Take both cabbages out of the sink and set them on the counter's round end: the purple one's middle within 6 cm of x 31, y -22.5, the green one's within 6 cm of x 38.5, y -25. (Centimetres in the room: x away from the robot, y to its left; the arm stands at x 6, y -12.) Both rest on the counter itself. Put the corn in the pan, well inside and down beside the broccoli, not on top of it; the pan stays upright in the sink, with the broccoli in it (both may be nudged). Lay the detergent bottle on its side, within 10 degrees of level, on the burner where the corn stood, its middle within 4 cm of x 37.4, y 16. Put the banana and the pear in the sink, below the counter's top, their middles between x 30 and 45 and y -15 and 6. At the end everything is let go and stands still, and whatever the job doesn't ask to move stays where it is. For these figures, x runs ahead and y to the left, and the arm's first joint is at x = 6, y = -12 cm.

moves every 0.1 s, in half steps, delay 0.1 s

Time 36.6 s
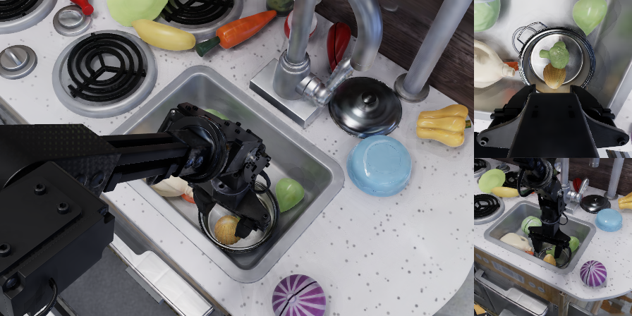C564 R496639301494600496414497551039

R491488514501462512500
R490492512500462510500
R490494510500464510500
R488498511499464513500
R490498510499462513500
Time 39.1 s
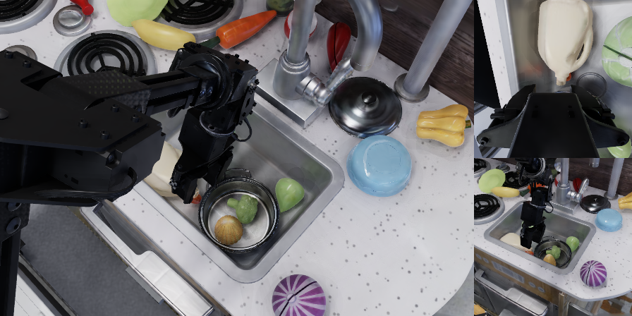C564 R486641312472591469439458433039

hold
hold
hold
R495508503
R492518508
R493524506
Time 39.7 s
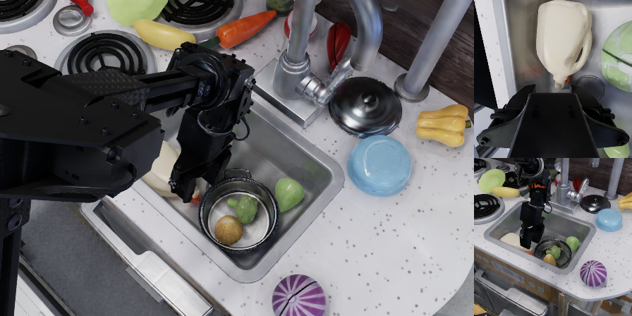C564 R485642312473591468440458432039

R494526501
R501526494
R505528487
R506516490498498500494
R501506494498500502494
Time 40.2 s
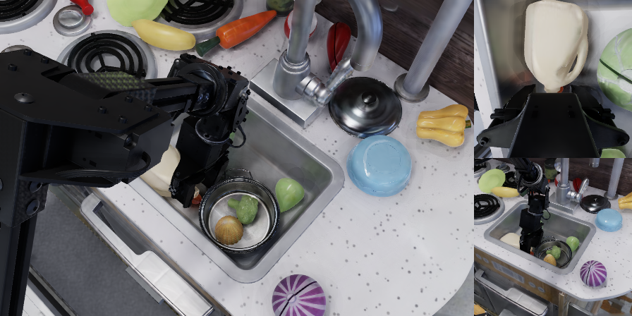C564 R485648313474591469441460430038

R499500496498500500489
R499500496498500500489
R499500496498500500489
R499500496498500500489
R500500498500500500489
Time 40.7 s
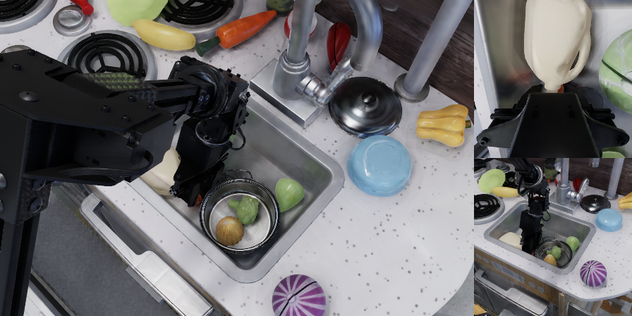C564 R485649313474591469441459430022

R500500498500500500489
R500500498500500500491
R500500498500500500491
R500500500500500500495
R498500500500500500495
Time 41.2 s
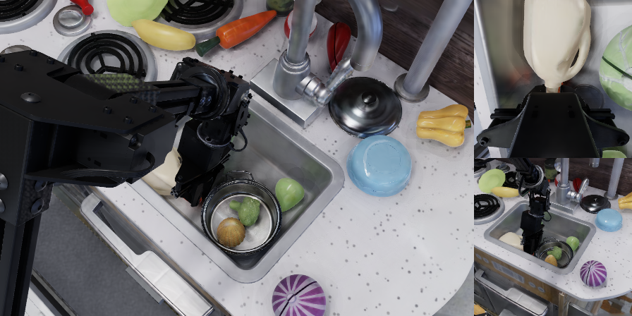C564 R485649312474591469441459430016

R501486504500500500495
R503470505500500500504
R503440505
R504414507
R504400507
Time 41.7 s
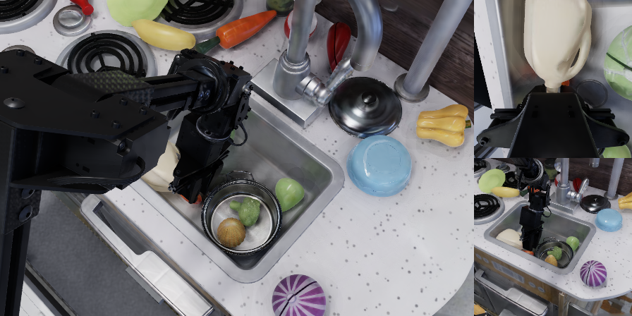C564 R485642312473590467442457431016

R504398507
R506436507
R506474509
R503494505
R503498503
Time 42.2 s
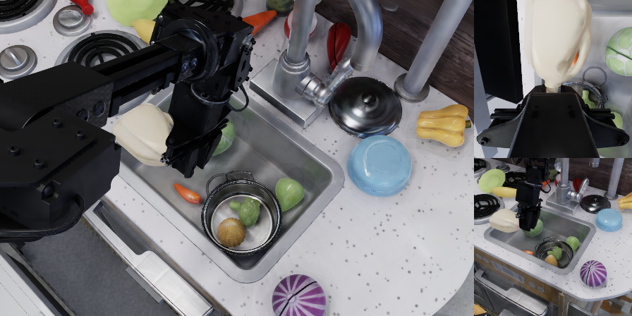C564 R485627312473591468443458430016

R503498503
R503498503
R501496506
R503498503
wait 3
R481486518502512502500
R463472539505522503500
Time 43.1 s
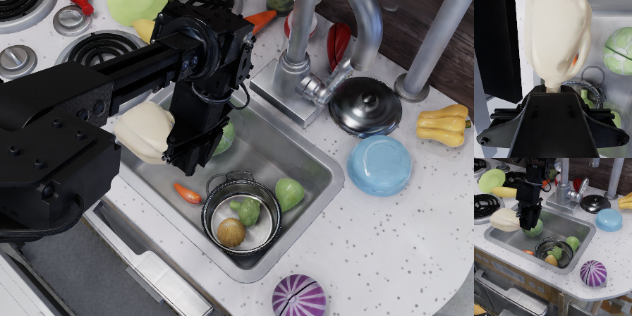C564 R485626313473591469441459431016

R465474536505516503500
R458486540507514503500
R449492550507520503500
R453496547507518503500
R449500548507518503500
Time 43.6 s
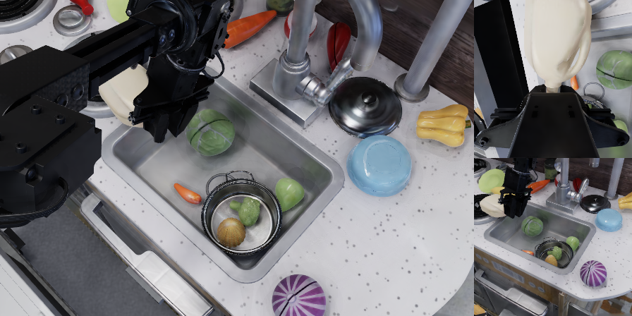C564 R477622322467591476429460442016

R451502548506520501500
R454504545507516503500
R469504527505508503500
R480512519502504502500
R481518518502506502500
